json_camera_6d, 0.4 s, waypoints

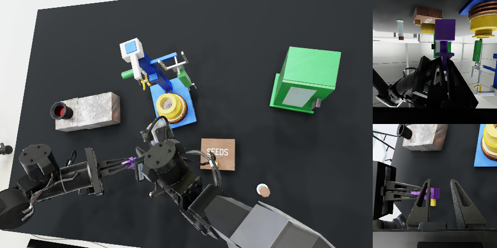R -98 57 589, -54 -36 76, 84 -25 48, 28. L -148 95 602, 92 -23 32, -32 -92 24, 5. Camera 703, -23 -18 -96
{"right": {"position": [-0.098, 0.057, 0.589], "rotation": [-0.018, -0.899, -0.437, 0.843, -0.248, 0.477], "gripper": 0.028}, "left": {"position": [-0.148, 0.095, 0.602], "rotation": [-0.239, 0.325, 0.915, -0.317, -0.917, 0.243], "gripper": 0.005}}

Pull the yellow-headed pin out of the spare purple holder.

{"right": {"position": [-0.128, 0.101, 0.593], "rotation": [-0.006, -0.970, -0.245, 0.759, -0.164, 0.630], "gripper": 0.028}, "left": {"position": [-0.184, 0.077, 0.584], "rotation": [-0.217, 0.336, 0.917, -0.381, -0.894, 0.237], "gripper": 0.000}}
